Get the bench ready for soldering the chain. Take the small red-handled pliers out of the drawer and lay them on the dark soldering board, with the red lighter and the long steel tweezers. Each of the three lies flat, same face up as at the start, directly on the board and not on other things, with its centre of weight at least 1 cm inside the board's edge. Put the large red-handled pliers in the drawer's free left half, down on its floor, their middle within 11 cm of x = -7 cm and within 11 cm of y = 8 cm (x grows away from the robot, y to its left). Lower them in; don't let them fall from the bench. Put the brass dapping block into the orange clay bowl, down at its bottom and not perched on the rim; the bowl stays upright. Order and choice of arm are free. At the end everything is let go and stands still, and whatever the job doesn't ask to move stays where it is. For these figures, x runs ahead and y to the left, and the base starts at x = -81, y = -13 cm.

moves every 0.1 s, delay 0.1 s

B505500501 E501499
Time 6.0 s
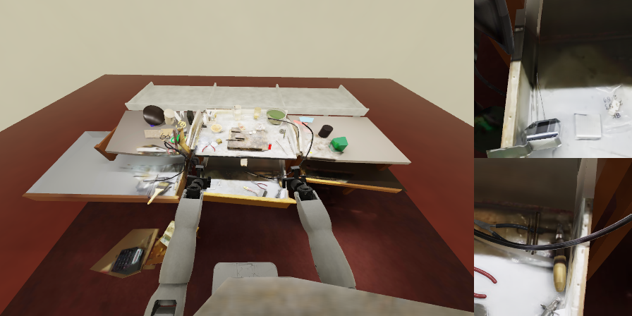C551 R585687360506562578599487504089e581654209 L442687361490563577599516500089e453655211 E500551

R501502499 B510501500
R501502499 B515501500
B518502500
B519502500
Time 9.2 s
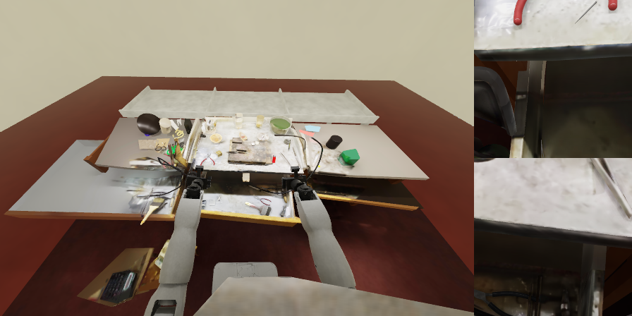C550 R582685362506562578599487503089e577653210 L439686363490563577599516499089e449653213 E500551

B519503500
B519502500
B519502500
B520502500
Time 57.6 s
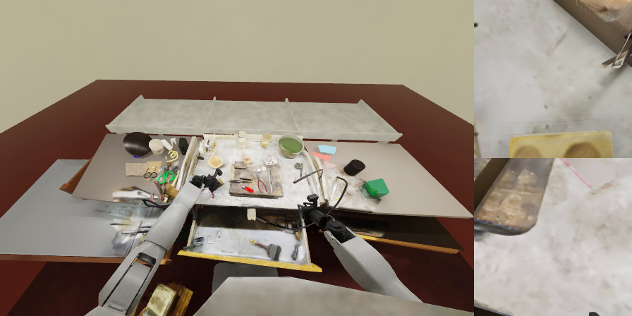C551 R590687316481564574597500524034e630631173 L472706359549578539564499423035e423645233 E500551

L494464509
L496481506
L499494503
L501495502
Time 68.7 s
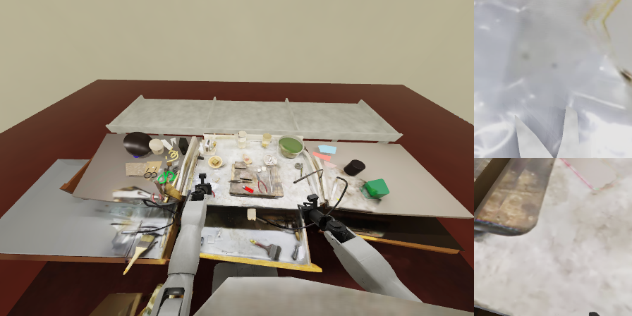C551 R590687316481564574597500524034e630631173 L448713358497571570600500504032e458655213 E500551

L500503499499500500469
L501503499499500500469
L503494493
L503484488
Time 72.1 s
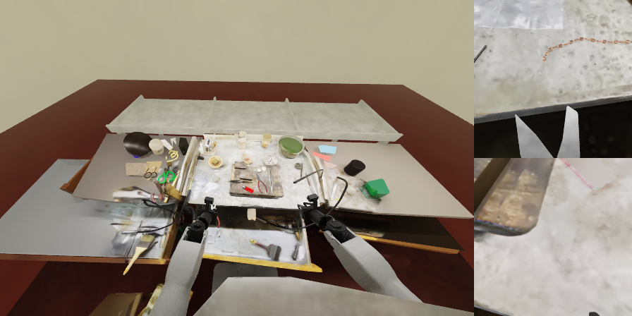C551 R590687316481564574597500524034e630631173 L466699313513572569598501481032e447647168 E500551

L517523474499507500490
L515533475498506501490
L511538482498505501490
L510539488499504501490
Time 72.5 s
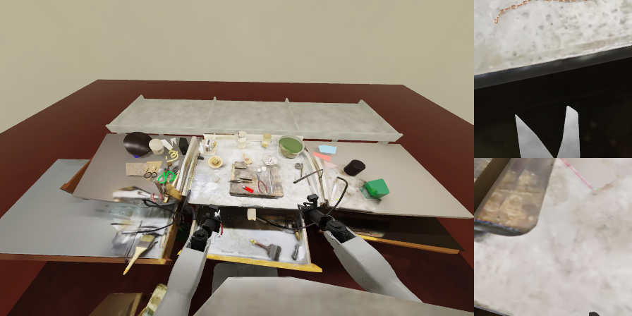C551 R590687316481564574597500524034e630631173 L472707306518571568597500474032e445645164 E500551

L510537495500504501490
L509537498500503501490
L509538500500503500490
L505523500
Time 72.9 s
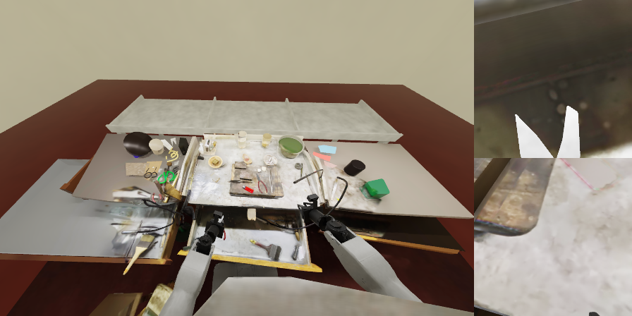C551 R590687316481564574597500524034e630631173 L476722303520571567595501470032e446646166 E500551

L507524500499502501490
L510528500500503501490
L512538499499504500490
L508524499
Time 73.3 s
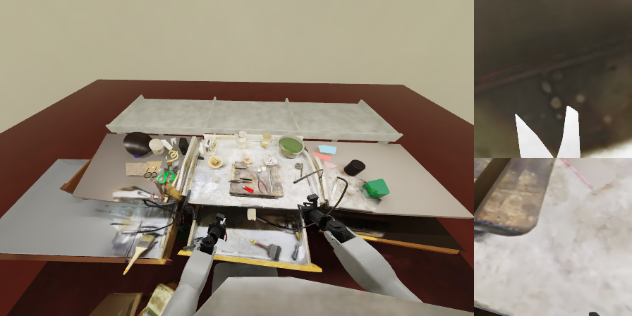C551 R590687316481564574597500524034e630631173 L478733303522571566595501467032e447647170 E500551

L506524500
L509528501501502500490
L512538499500503500490
L509525498
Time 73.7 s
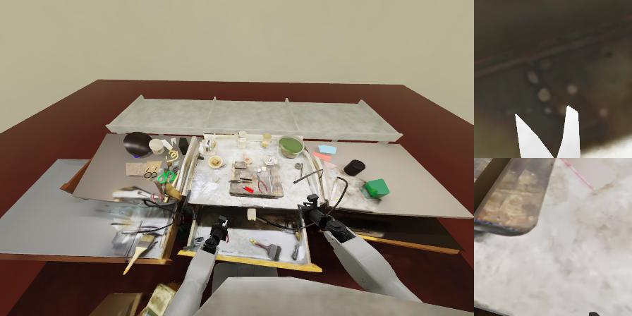C551 R590687316481564574597500524034e630631173 L481744302524571566594501465032e449649174 E500551

L507523500499502501490
L509528501500503500490
L511537500500504500490
L509524499
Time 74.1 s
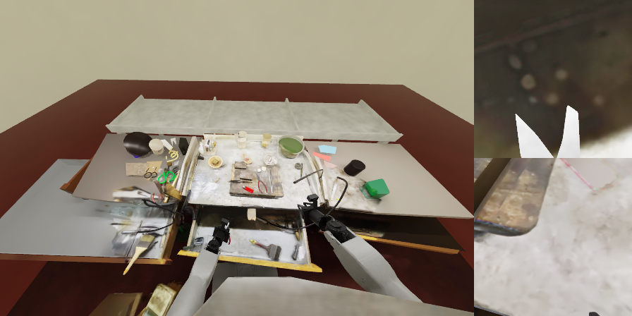C551 R590687316481564574597500524034e630631173 L483755301525572565593501463032e451651180 E500551

L509523500
L509526501500502500490
L510531499499503501490
L509519501
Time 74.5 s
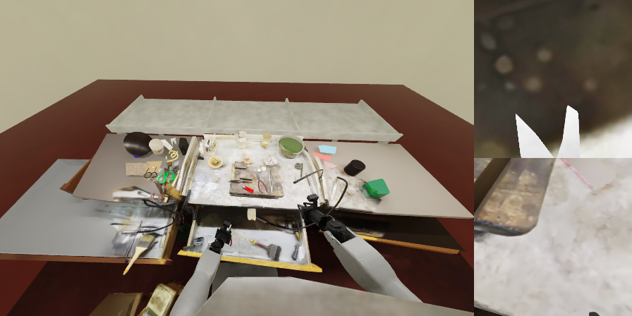C551 R590687316481564574597500524034e630631173 L486766300527572564592501461032e454653186 E500551

L506515502
L506514501500502500490
L506515500
L505512500
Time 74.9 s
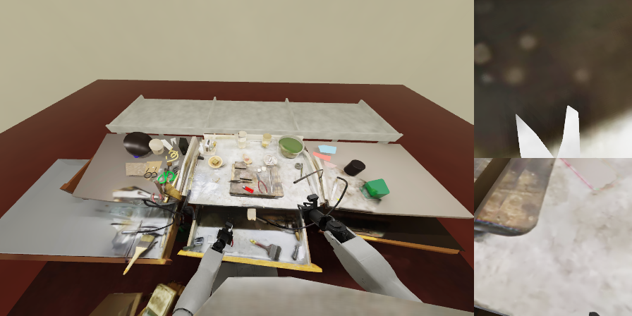C551 R590687316481564574597500524034e630631173 L488772301528572564591501459031e457654192 E500551

L505510501
L505506501
L505506500500502500490
L504506500
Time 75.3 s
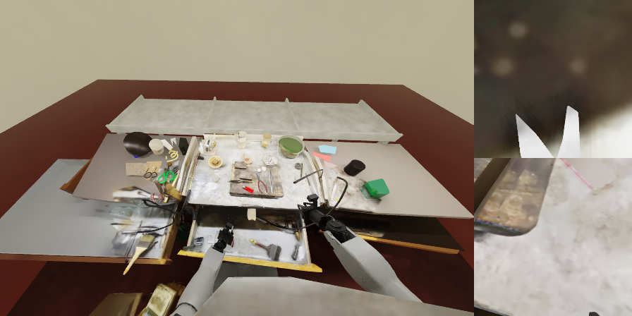C551 R590687316481564574597500524034e630631173 L489775301528572563591501459031e458655195 E500551

L503508500
L504508499
L504505500500502500520
L504502500500502500520
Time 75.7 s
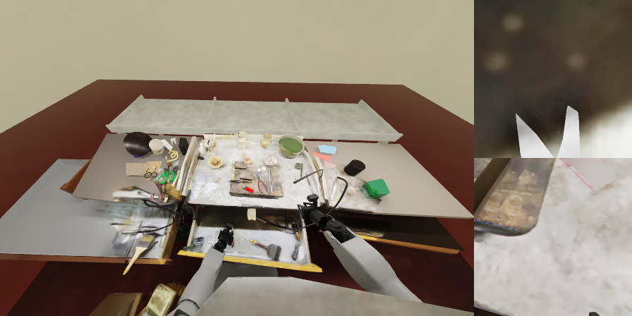C551 R590687316481564574597500524034e630631173 L489778300529572563591501458032e459655197 E500551

L502500500500501500519
hold
L501501499
hold
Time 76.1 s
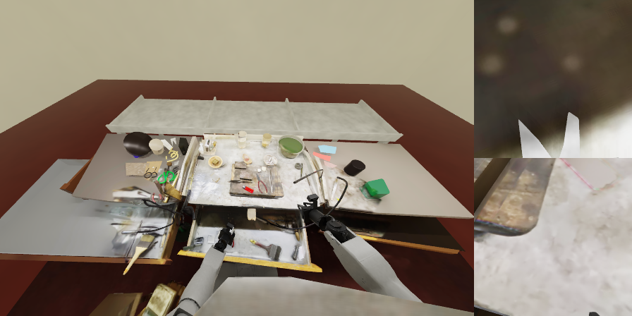C551 R590687316481564574597500524034e630631173 L490778301529572563590501457050e459655197 E500551

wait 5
L500489498
L499477496
L496461491
L488458478
L482464469
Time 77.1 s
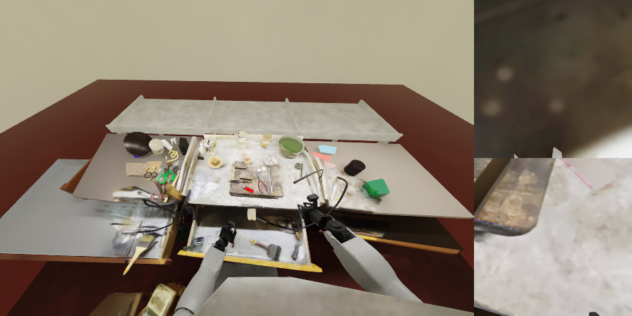C551 R590687316481564574597500524034e630631173 L492766302530571564590501456050e456654189 E500551

L480471466
L484479472
L488482478
L492491487
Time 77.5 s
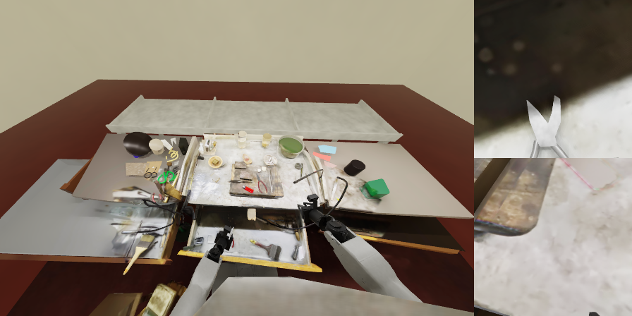C551 R590687316481564574597500524034e630631173 L487755291530571563590501456050e449649174 E500551

L494496496
L496499501
L496499501
L497499501
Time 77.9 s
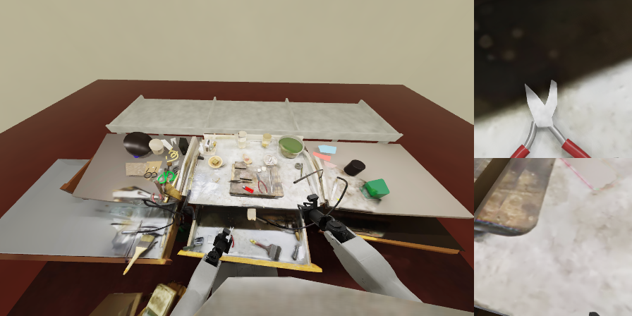C551 R590687316481564574597500524034e630631173 L486753288530572563590501456050e448648171 E500551

L497500500
hold
hold
hold
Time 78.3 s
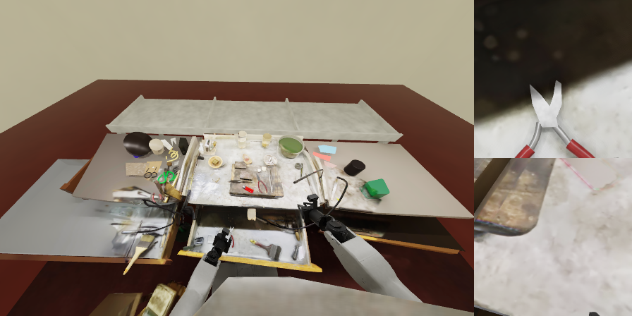C551 R590687316481564574597500524034e630631173 L485753289530572563590501457050e447648171 E500551

hold
hold
hold
hold
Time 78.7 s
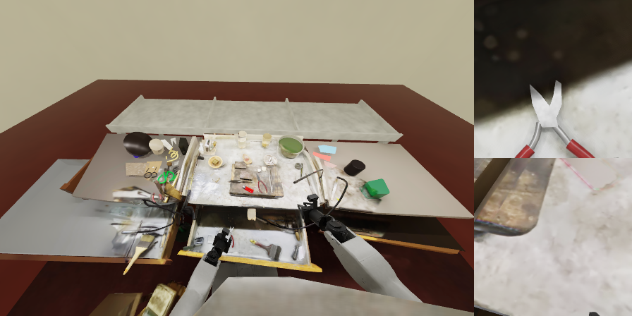C551 R590687316481564574597500524034e630631173 L485753289530572563590501457050e447648171 E500551

hold
hold
hold
hold
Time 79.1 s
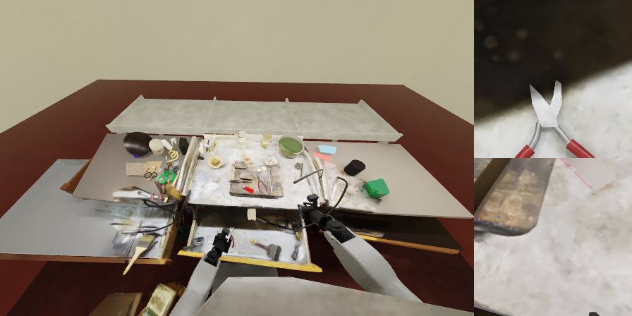C551 R590687316481564574597500524034e630631173 L485753289530572563590501457050e447648171 E500551

hold
hold
hold
hold
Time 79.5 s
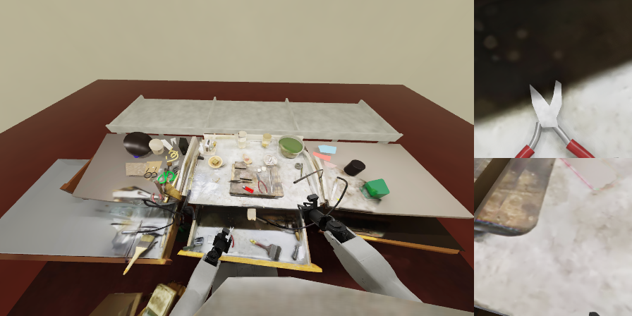C551 R590687316481564574597500524034e630631173 L485753289530572563590501457050e447648171 E500551

done
